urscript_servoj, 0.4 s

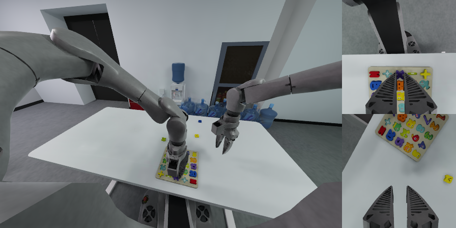R joints 35 -59 -138 -116 18 -26 60, 198 -267 86, 0 0 -100, 94 34 0, 44. L joints -25 17 130 -118 4 -8 -51, 74 3 31, 0 0 -100, 24 97 0, 21. Base. Camera -238 26 581, 87 0 -50, 0 -100 -1
servoj([0.6105, -1.0359, -2.4131, -2.0219, 0.3191, -0.4555, 1.0544]) # right
rq_move(161) # right
servoj([-0.4341, 0.3025, 2.2675, -2.0609, 0.0773, -0.1420, -0.8966]) # left
rq_move(211) # left
set_base([0.000, 0.000, 0.0000])

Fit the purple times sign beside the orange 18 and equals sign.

rq_move(158) # right
servoj([-0.4265, 0.2980, 2.2704, -2.0544, 0.0825, -0.1423, -0.8934]) # left
rq_move(221) # left
set_base([0.000, 0.000, -0.0002])
